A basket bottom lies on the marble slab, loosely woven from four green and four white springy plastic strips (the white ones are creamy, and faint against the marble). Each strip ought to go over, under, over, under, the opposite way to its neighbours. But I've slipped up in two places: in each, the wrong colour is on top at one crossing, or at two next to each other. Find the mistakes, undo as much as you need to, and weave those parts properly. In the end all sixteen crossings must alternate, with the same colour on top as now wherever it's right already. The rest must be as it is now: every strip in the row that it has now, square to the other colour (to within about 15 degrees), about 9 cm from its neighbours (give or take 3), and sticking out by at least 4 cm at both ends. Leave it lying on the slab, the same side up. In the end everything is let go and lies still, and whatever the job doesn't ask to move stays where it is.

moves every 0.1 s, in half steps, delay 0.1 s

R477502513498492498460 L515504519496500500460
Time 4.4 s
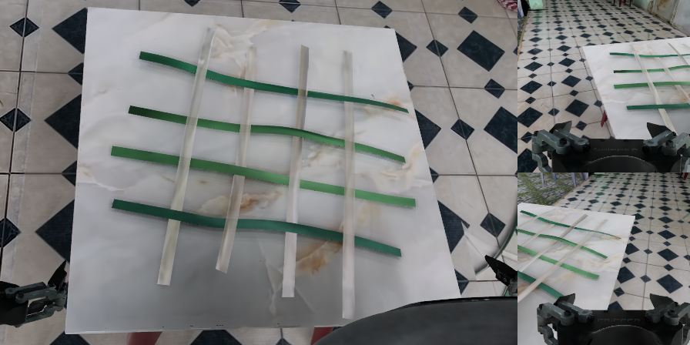C558 R623686339470559575593500537104e629643195 L461684325515557580598501481104e483645181

R452504528498486498460 L528508538490498501460
R417504550498474496460 L556506571486500503460e319464542
R393508560496468494465e613526598 L573508592482500503465e197398594
R384508566496464494477e619526627 L589532589472502504477e170386677
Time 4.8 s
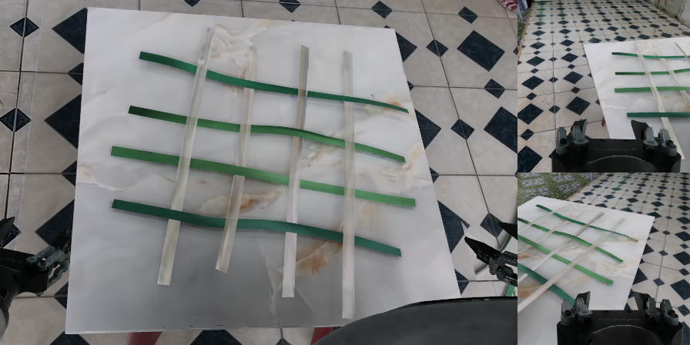C558 R612687346463562569588499548058e640646205 L465683335512561578599500485059e468645188

R383514562496462494488 L599548591464502506488e208406759
R388514566496464494500 L597556595459500510500e281454805
R391520562495464490500e641430718 L583558597457498516500e357478823
R395522562497464488500e584442723 L567554600459498520500e423488812
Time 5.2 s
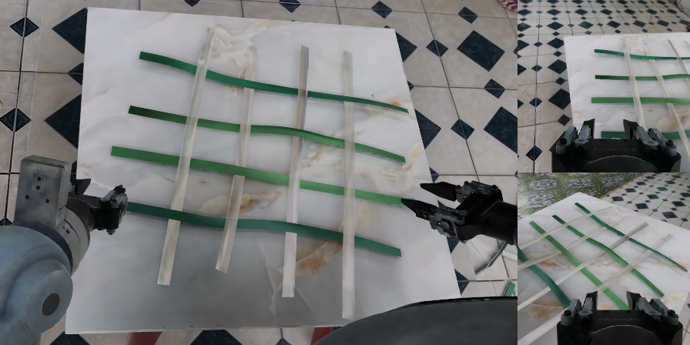C558 R587689359448565556572498569041e667644238 L483688352515571569599494485041e429637220

R396520565497464490500 L562550609463498520500e470488803
R394518568496466492500 L564550622463498520500e508488797
R394518572496466492500e470480691 L569550632463498520500e541486789
R396520573496466492500e447484675 L571552636467498520500e566480764
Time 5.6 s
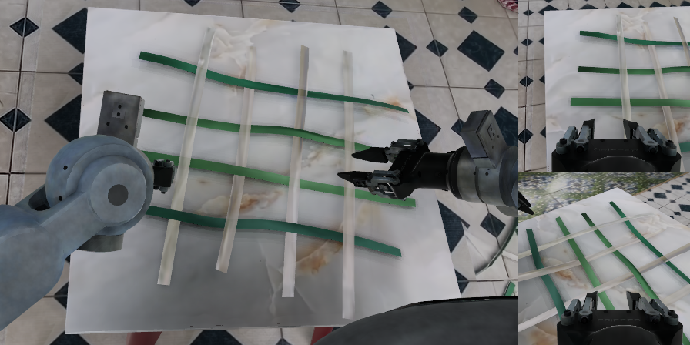C558 R564694371440570539552497586041e674638280 L496697365511584553599494488041e424639260

R398520575498466492500 L567552632473498517500e582472725
R398526575496466492500 L539542592483498511500
R398530573496468492500 L511544551488496507500
R402538575496468492500 L505528522494498502500
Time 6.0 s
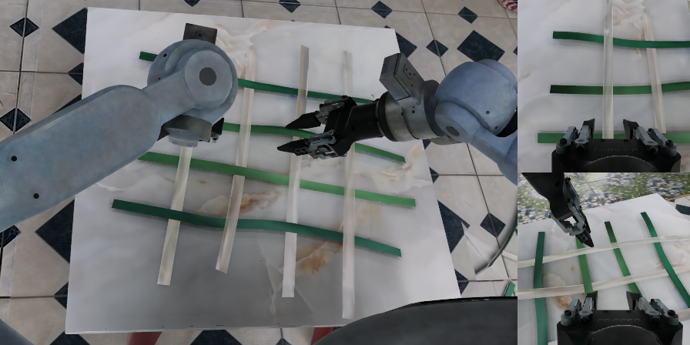C558 R541699384436574520527498596041e658637311 L508707386504593538599500489041e436636297

R404546573495468490500e372474617 L502510508e495466524
R433546560496478492500e391474586 Le487454521
R457542548498484494500 L492498502
R491530526498492494500 L494498502
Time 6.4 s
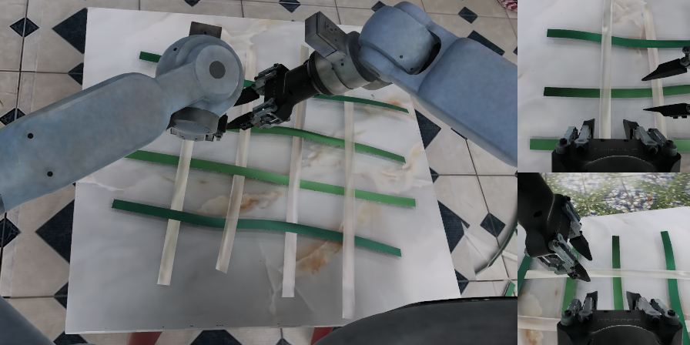C558 R522706395436577504506500600041e636635330 L509710387504593536599500490041e437632302

R499510514 Le498488506
R506500506 Le498486508
hold
hold
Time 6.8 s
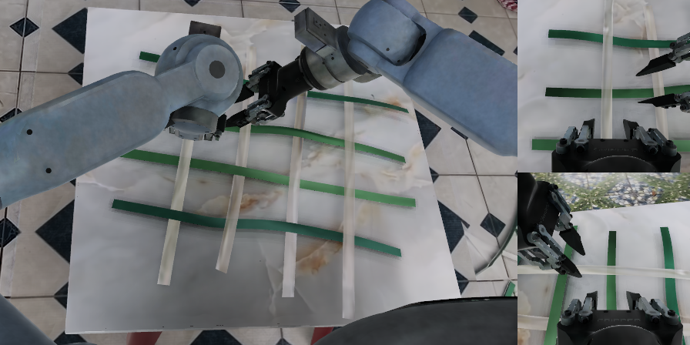C558 R522709398438578502504500600041e631634333 L509710387503593536599501490041e437631302

hold
hold
hold
hold
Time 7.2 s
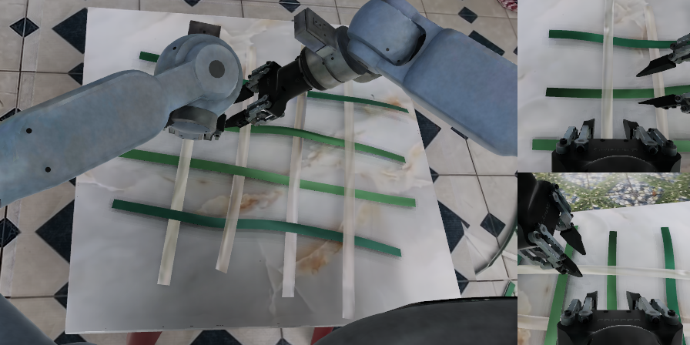C558 R521709397438578502504500600041e631634333 L509710388503593536599501490041e437631302

hold
R500516502 L500516500
R498532502 L500530500
R498538500 L500534496e501484512
R500534498 L504528496e501474518
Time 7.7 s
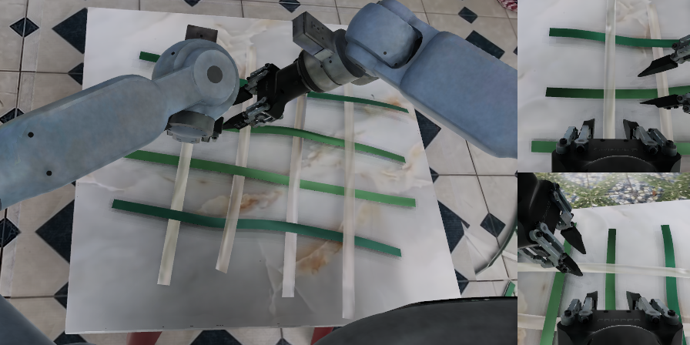C558 R521712398438578502503500600041e630635333 L508713388504593536600500490041e437631302

R500522500 L498516502
R500518498 L498514502
R498516498 L502510500e501478516
R498518498 L504508498e501470518
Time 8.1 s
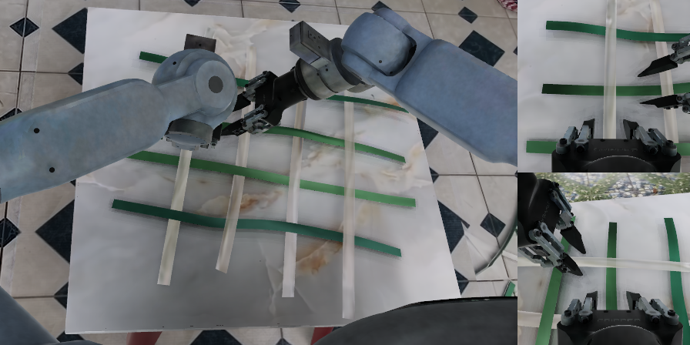C558 R521716398438578502503500600041e629636333 L508717388503593536600500490041e437627304

R498512500500502500467 L500500502500502502467
R500508498500502500467 L500500500500502502467
R502508498500500500477 L502500500500502500477
R504506498500500500494 L504500500500500500493
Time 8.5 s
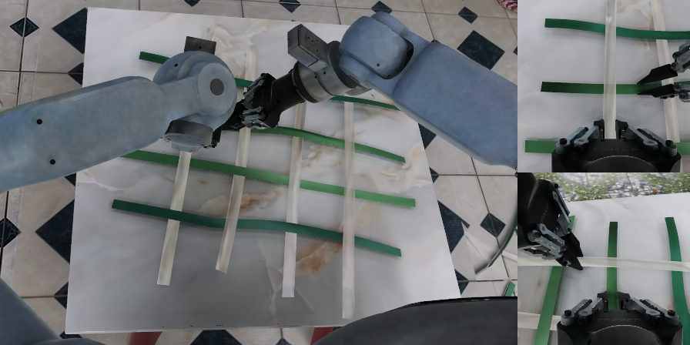C558 R521717398437578503504499600015e628637333 L508717388503593536599501490016e437624306

R504506498498502500494 L504500500500500500493
R504506498498502500494 L502500500500500500493
R502506498
R502506498
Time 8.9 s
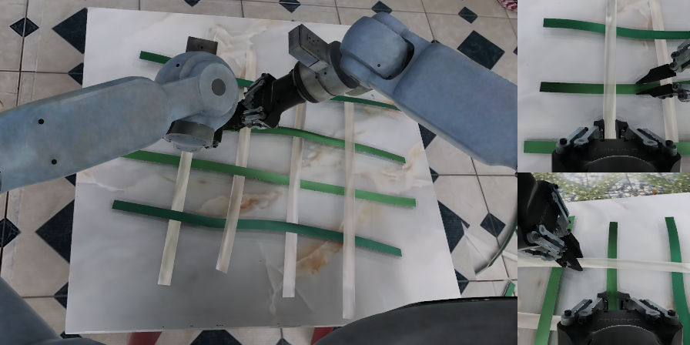C558 R521717398437578503504500600015e628637332 L509717388503593536599501490017e437624306

R502506498
R502506498
R502506498
R502506498
R502506498
R502506498
R502506498
R502506498
R502506498
R502506498
R502506498
R502506498
R502506498
R502506498
R502502498 L488498501500494500490
R502500498 L476494501500488500490
L456494504500480502490
L448498503500476500490e486484493
L442500503500474500490e484484491
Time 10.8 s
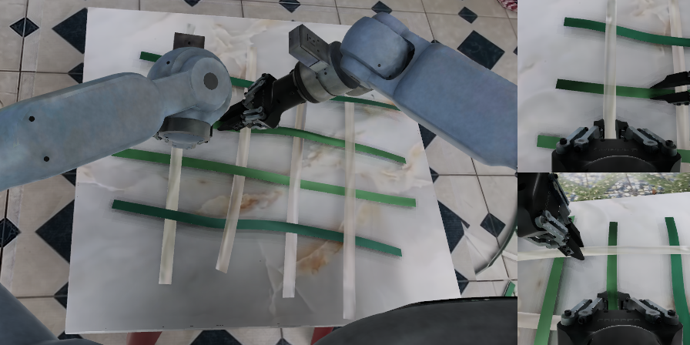C558 R521717398437578503504500600015e629637332 L504716388500593536600501498017e436624305

L436498505500474502490
L440498505500472502490
L446500503500474500490
L464502500500484500490
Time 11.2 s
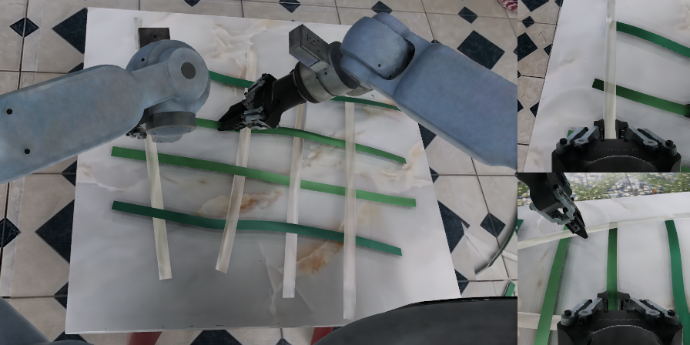C558 R521717398437578503504500600015e629637332 L491716389492593535598501520017e433622303

Re502490506 L468502500500488500490
Re502488506 L472500499500488500490
L468500500500486502490
L476500499500488500490
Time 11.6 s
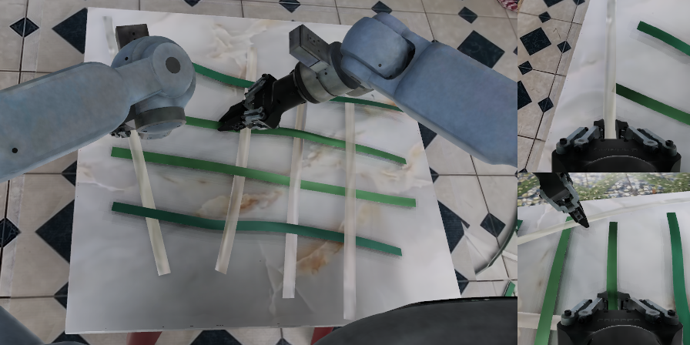C558 R521717398437578503504500600015e629636333 L485716389489593535596500528017e431622301

L482502499500492500490
R500494502501500510490 L488502499
R500490502503500520490 L494500498
R502488502501500520490 L498500498
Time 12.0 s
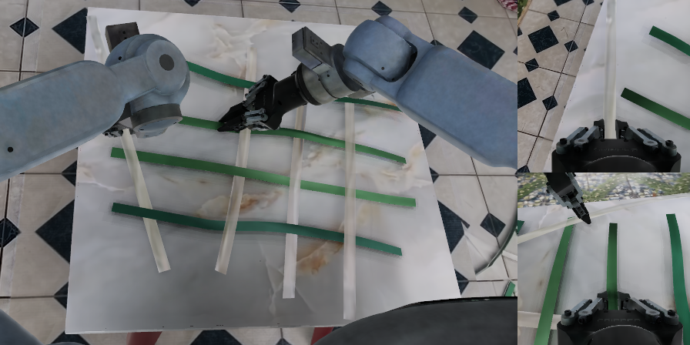C558 R521717397436576503504500600015e630636332 L482716389487593534594500533017e431622300

R498486502501500520490
R498482504503502524490
R500484504503502522490
R500488506501502512490
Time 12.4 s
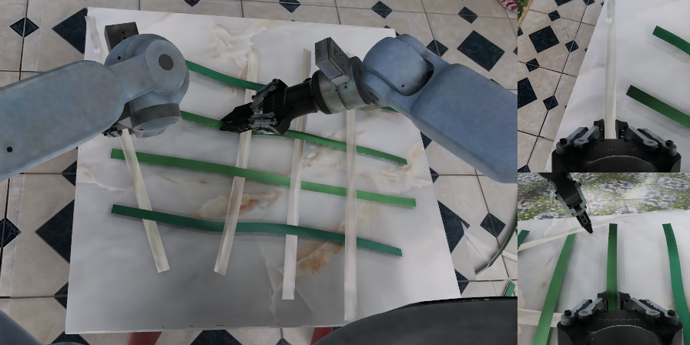C558 R522715397424565504504499600015e634640328 L482716389487593534594501534017e431622300

R494488506
R494488506
R494488506
R494488506
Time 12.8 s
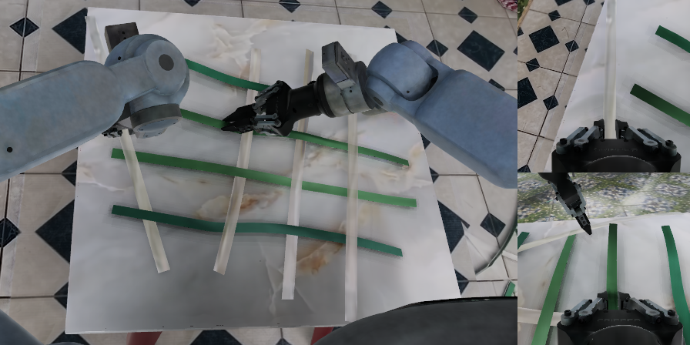C558 R522715397422563504504499600015e635641327 L482716389487593534594501534017e431622300

R496492504
R496494504
R498496502
hold
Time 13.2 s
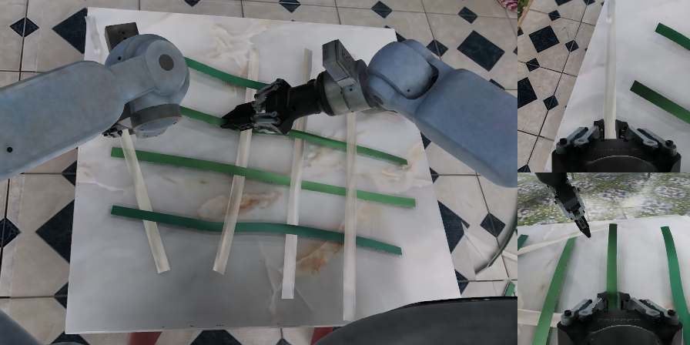C558 R522714398422562504504499600015e635641327 L482716389487593534594501534017e431622300

hold
hold
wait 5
R500496500502500508490 L508498498504500502490
R500490500503500518490 L516494499510500505490
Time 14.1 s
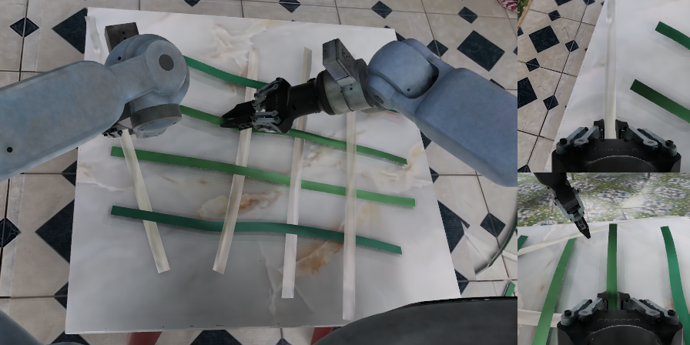C558 R521713398421561504504498600015e635641327 L482716389487593535594501534017e431622300

R508502498499500512490 L534492494518502507490
R510508499 L547490490524502507490
L557492485522512505490
L553494487518522507490
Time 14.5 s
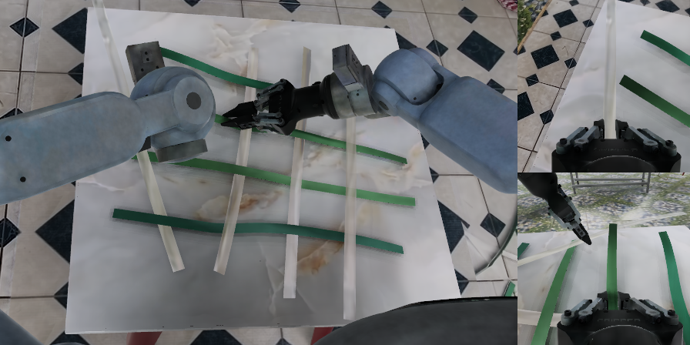C558 R522713398417555505504498600015e635642326 L487713390482586548594501534017e432624300

L548498493508528502490
L546504494498530500490
L538504500490530499490
L540506504482530499490
